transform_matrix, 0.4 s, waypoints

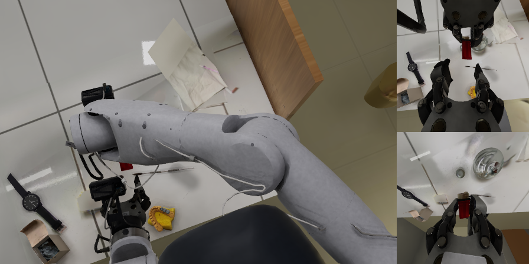R 434 110 124, 6 0 -100, -11 -99 0, 26. L 341 132 154, 80 -10 -59, -12 -99 0, 53. Camera 194 9 1265, 17 -7 -98, -37 -93 0
right matrix: 0.992 -0.115 0.059 0.434 -0.115 -0.993 -0.005 0.110 0.059 -0.002 -0.998 0.124; gripper: 0.026
left matrix: 0.583 -0.120 0.803 0.341 -0.070 -0.993 -0.097 0.132 0.809 0.001 -0.588 0.154; gripper: 0.053

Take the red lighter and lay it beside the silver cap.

right matrix: 0.992 -0.112 0.057 0.433 -0.112 -0.994 -0.007 0.111 0.057 0.000 -0.998 0.123; gripper: 0.000
left matrix: 0.595 -0.121 0.794 0.344 -0.073 -0.993 -0.096 0.122 0.800 -0.001 -0.600 0.152
